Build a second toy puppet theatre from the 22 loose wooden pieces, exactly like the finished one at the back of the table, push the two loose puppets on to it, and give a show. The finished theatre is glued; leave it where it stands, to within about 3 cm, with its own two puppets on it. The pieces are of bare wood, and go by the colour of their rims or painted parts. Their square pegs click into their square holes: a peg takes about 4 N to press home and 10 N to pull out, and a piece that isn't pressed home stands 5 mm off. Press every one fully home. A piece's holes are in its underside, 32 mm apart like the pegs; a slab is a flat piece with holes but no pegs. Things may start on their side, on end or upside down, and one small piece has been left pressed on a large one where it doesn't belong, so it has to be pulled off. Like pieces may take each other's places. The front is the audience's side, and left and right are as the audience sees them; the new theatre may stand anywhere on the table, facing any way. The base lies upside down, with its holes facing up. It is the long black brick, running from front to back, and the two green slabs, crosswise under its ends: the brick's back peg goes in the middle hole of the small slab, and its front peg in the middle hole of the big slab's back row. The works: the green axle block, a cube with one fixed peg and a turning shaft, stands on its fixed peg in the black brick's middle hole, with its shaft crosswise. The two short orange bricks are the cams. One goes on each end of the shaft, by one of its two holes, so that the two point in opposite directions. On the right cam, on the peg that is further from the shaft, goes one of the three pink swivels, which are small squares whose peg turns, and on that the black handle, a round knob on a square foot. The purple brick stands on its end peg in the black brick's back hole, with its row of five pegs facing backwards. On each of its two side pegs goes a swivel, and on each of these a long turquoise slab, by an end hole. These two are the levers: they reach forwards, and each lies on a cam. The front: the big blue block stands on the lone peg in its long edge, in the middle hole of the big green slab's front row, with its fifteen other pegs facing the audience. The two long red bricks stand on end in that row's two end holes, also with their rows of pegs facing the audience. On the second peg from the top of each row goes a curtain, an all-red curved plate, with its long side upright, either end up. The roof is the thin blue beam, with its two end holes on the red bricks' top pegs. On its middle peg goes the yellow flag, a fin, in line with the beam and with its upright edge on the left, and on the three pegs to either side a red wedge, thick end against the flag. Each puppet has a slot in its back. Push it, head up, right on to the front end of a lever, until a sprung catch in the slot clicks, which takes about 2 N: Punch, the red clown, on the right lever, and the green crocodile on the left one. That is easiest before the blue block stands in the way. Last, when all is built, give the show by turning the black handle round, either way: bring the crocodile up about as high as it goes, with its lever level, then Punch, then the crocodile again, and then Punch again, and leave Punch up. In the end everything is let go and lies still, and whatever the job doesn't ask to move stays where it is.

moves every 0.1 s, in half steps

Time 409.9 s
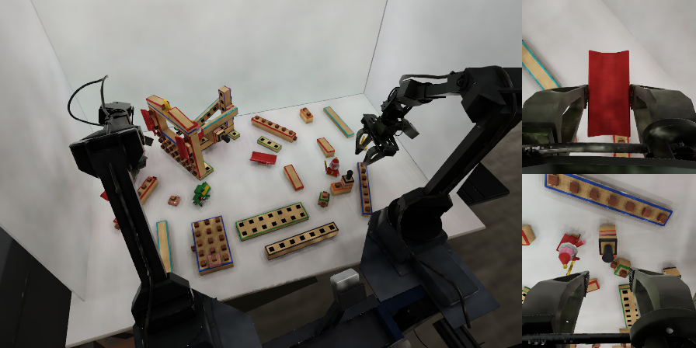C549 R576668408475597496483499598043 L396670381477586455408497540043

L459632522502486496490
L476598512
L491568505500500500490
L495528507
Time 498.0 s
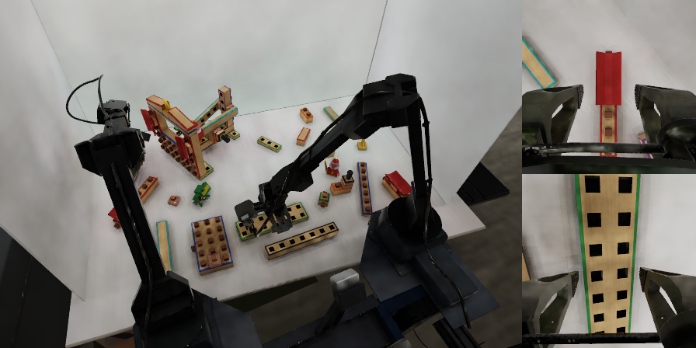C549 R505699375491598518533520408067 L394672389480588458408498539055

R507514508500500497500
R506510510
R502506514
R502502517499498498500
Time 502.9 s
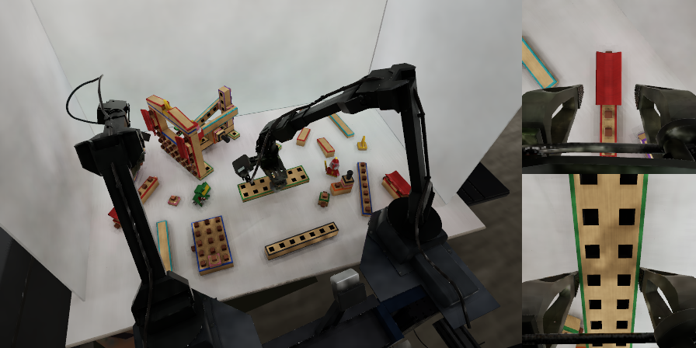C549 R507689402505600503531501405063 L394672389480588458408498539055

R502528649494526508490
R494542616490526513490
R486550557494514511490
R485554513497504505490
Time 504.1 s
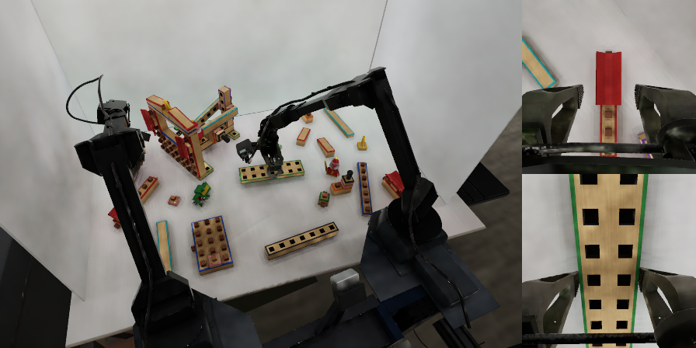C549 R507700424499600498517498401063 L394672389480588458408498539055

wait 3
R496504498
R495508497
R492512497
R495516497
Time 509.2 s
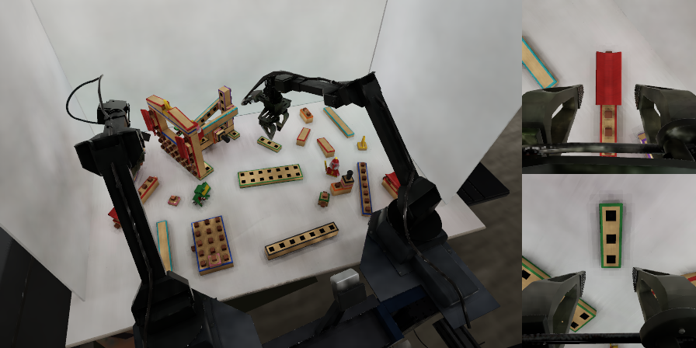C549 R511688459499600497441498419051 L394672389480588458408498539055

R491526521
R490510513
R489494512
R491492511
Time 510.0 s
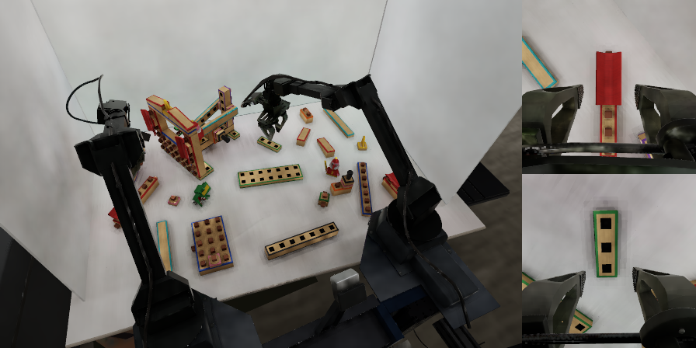C549 R510690461499600499441499419051 L394672389480588458408498539055

R496498501
hold
hold
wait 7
R498516501500502503500
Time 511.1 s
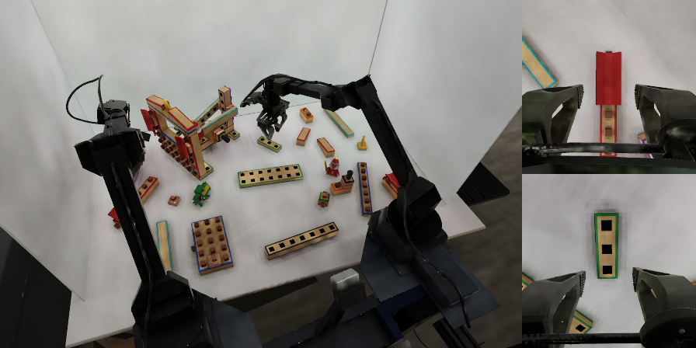C549 R510690461499600500441499419051 L394672389480588458408498539055

R498532504
R501548502
R503554500
R506552498
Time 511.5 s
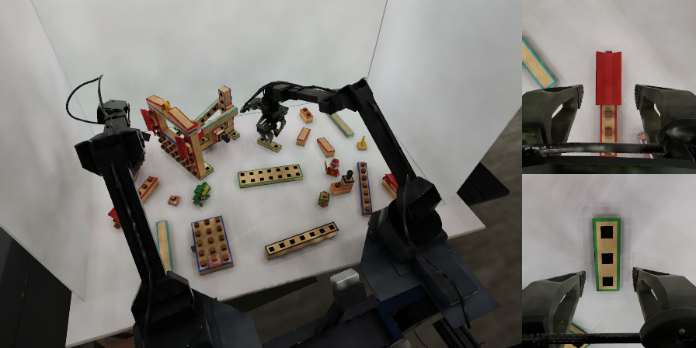C549 R509698462498600500441499419051 L394672389480588458408498539055

R507548496
R509532495
R510518494
R509510495
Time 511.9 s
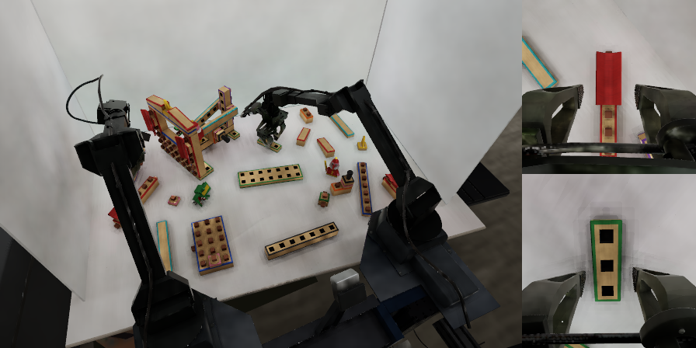C549 R509702462497600501441499419051 L394672389480588458408498539055

R509508495
R509508495
R509508495
R506504498
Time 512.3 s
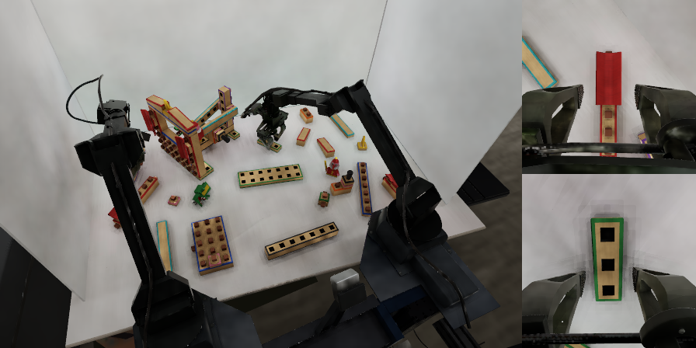C549 R509702461497600500441499419051 L394672389480588458408498539055

R504502499
R503504497
hold
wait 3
R501500502499500498460
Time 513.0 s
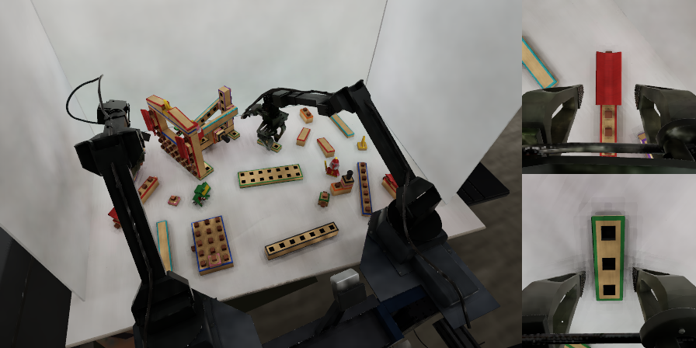C549 R510703461498600500441498419044 L394672389480588458408498539055

R501500502499500498460
R498498504500500500463
R498496507501500502470
R498496507501500502470
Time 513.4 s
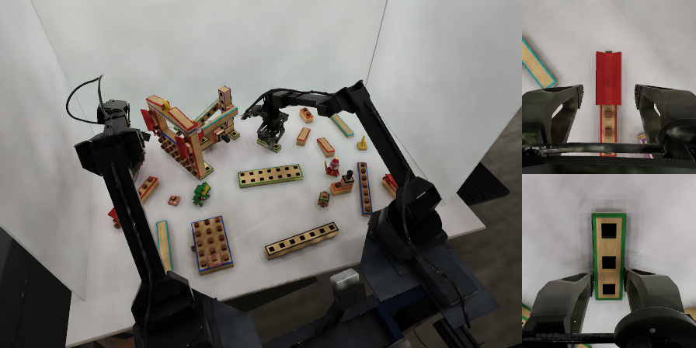C549 R510703461498600499441498419031 L394672389480588458408498539055

R500496506501500502470
R500496506
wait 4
R500476497499500498490
R499454493
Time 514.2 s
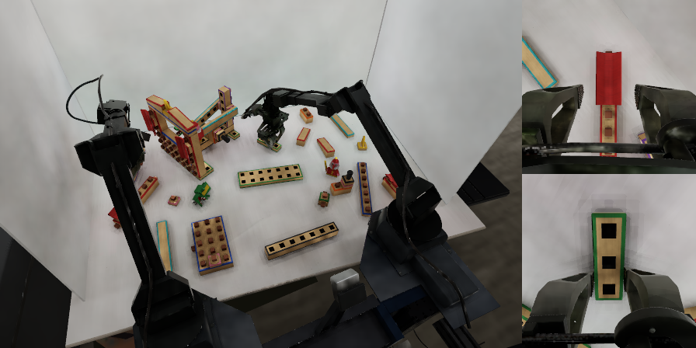C549 R510703461498600499441498420031 L394672389480588458408498539055

R492424478497516497490
R483398467500532497490
R477412433499560493490
R469436403498580491490
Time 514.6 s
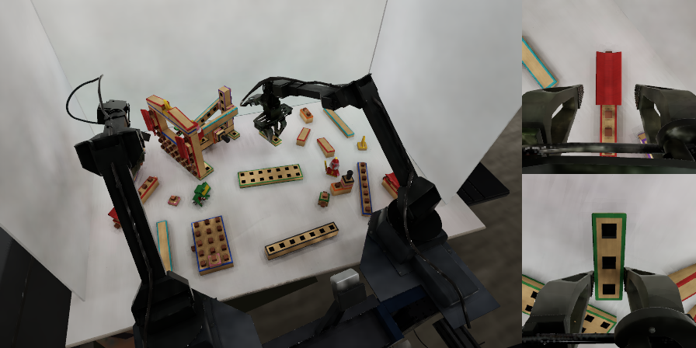C549 R509690455500600497419498441031 L394672389480588458408498539055

R470462383497588487490
R478476379498590486490
R489486377501592483490
R496492379503590482490
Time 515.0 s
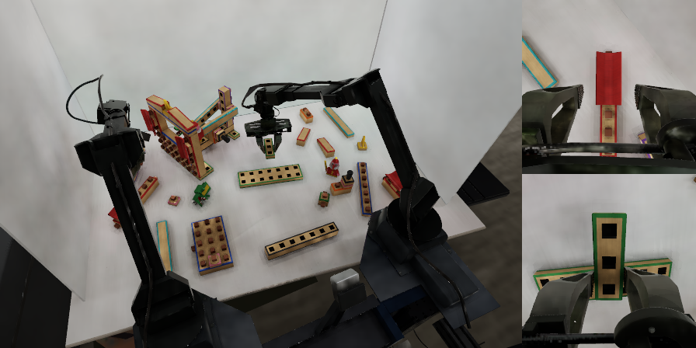C549 R506687435506600493400505499031 L394672389480588458408498539055

R501498375507590483490
R504502373510588484490
R506504369512584487490
R507508364514582488490
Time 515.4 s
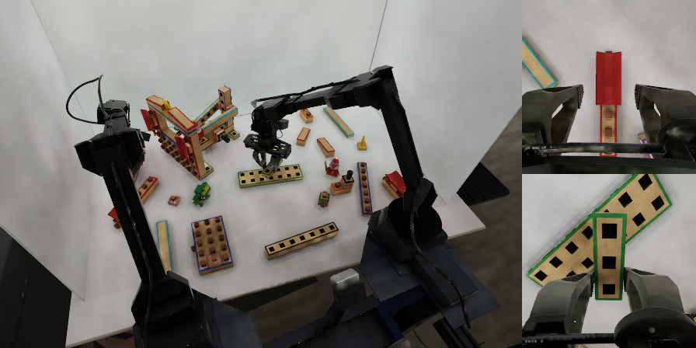C549 R507688414509599493418511556031 L394672389480588458408498539055

R508508362517580496490
R509506357518576500490
R512506355518572508490
R517506354516570513490
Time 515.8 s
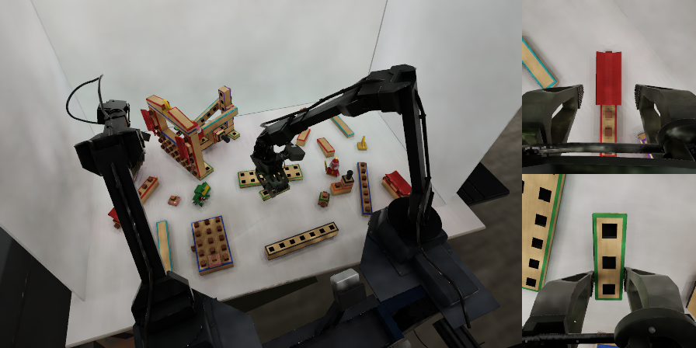C549 R506688390504600500458501591031 L394672389480588458408498539055

R525522373512558514490
R534538389506544510490
R541554431500522500490
R543560461497506490490
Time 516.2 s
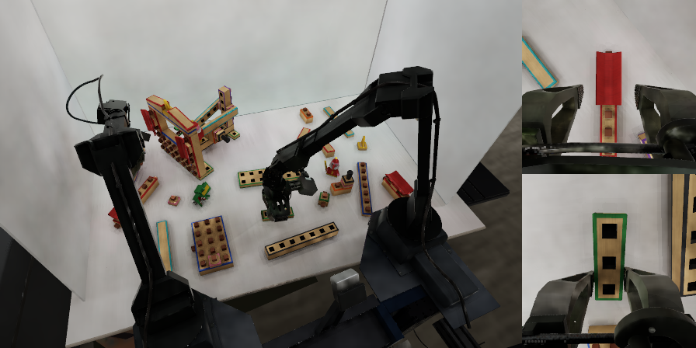C549 R508693375495600504483496598031 L394672389480588458408498539055

R540548479497500487490
R534534484498500489490
R529522488498498491490
R529520488498498491490
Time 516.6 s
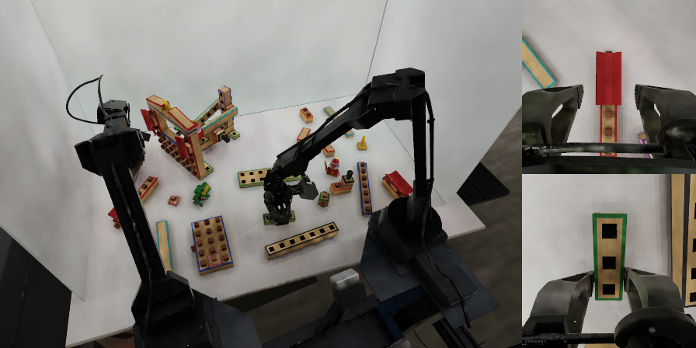C549 R509696374497600503484496599031 L394672389480588458408498539055

R529518488497498490490
R526516488497498490490
R522514489498498491490
R513508494
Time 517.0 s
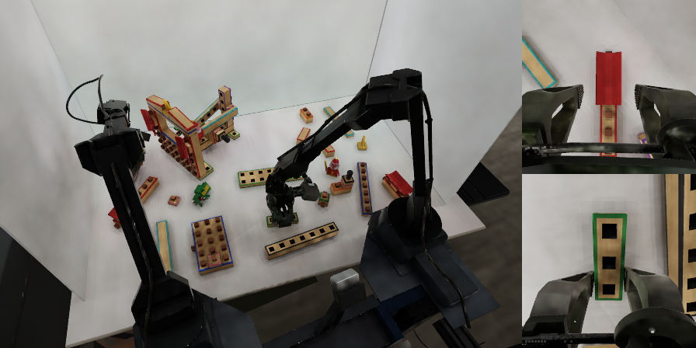C549 R512698373500600502483498599031 L394672389480588458408498539055

R507504496
R503502497
hold
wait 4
R496504495
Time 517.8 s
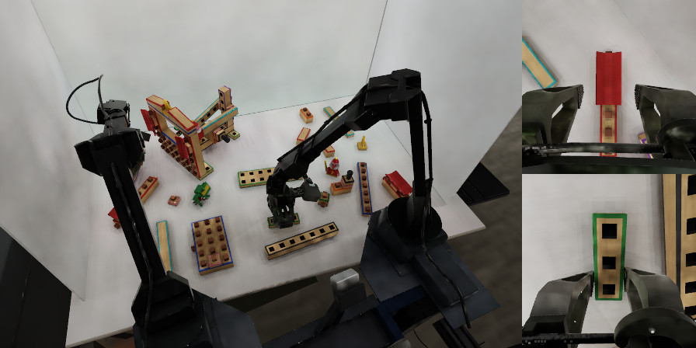C549 R513698373501600502483498598031 L394672389480588458408498539055

R495510491
R492510488501500504490
R491510489
R495508494
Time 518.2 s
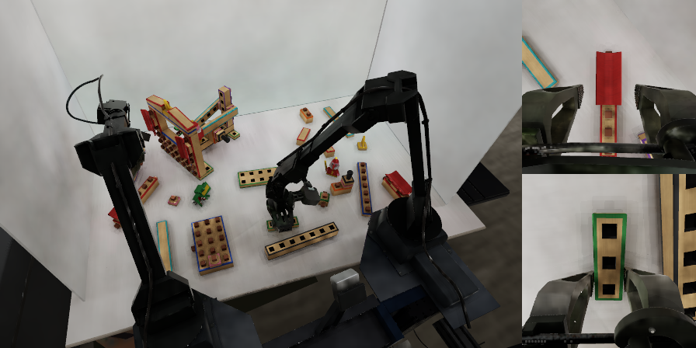C549 R512700371500600502482498598031 L394672389480588458408498539055

R497510497
R501512502
R501512502500502500490
R501512502
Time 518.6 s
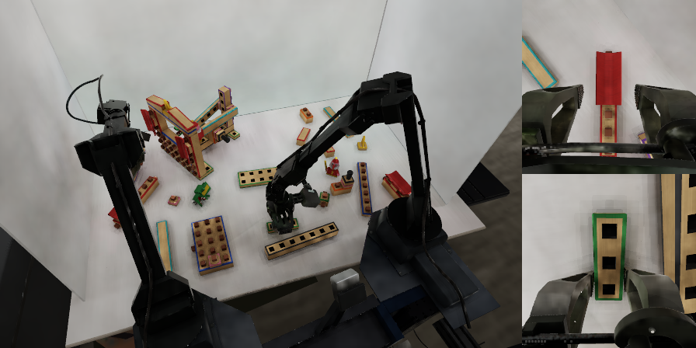C549 R512702370500600502482498598031 L394672389480588458408498539055

R501510502
R498506501
R500504503
R500504503
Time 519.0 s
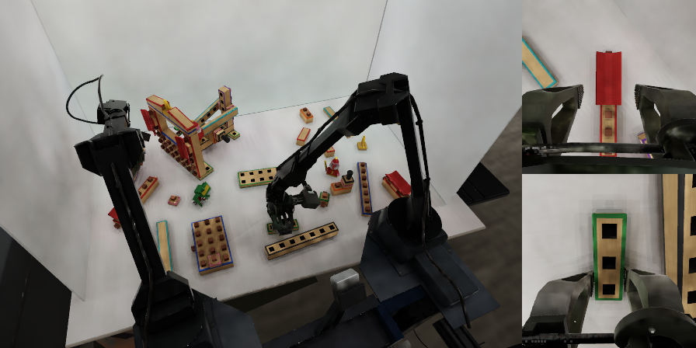C549 R512703370500600502482498598031 L394672389480588458408498539055

hold
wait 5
R500500500500500500514
R499500498500500500514
R499500498500500500511
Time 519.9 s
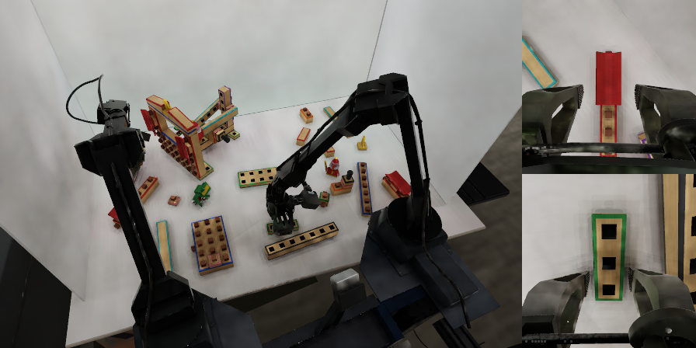C549 R512704370500600502483498598042 L394672389480588458408498539055

hold
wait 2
R505478496500498497500
R512458495499498493500
R516426481499492490500
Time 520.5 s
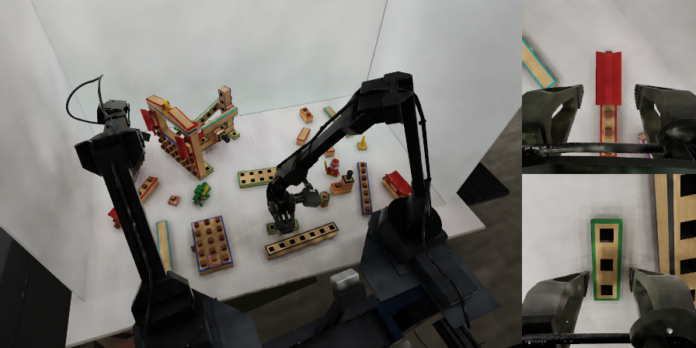C549 R514700370504600502482499598043 L394672389480588458408498539055

R518406472502486487500
R531412450509474477507
R543426434514466470507
R548448433513470473505
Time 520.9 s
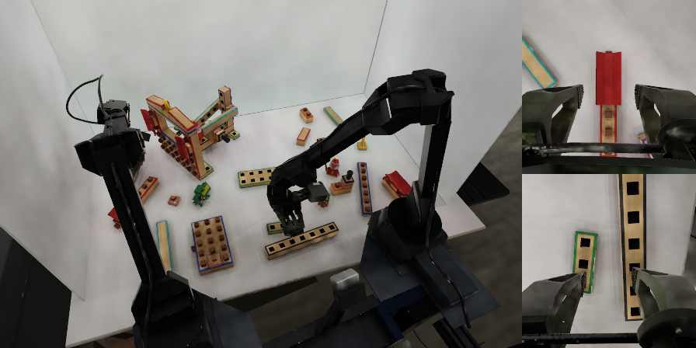C549 R520687360518598508468498595050 L394672389480588458408498539055

R547462441509482479500
R536498474505494490500
R524526498
R512524508
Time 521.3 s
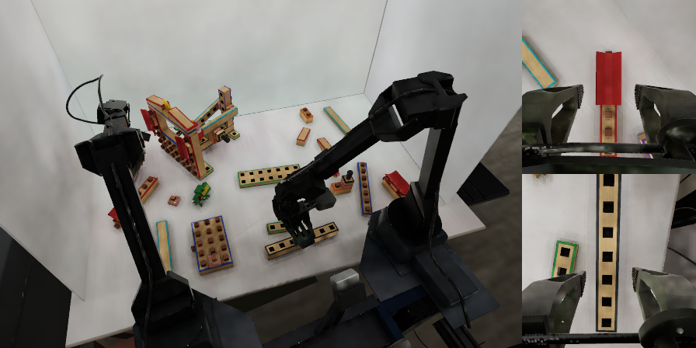C549 R526686355523597512462498592050 L394672389480588458408498539055

R508514506
R502504506
R502502506
R502500506
